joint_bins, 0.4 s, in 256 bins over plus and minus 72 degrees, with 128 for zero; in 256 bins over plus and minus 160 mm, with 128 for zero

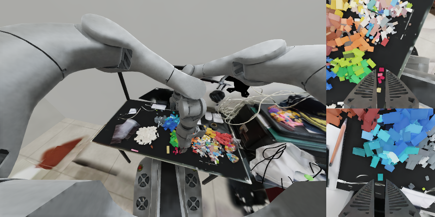R joints 24 -16 -122 -64 -30 35 39, 499 -67 38, 30 4 -95, -13 99 0, 28. L joints -32 -1 117 -103 -131 57 30, 142 -76 44, 0 0 -100, -99 -14 0, 22. Base. Camera -107 25 597, 75 1 -67, 0 -100 -1

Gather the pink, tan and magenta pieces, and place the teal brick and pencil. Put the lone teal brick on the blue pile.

125 129 127 130 126 126 126 66 131 127 130 129 131 127 128 49 128 128 128
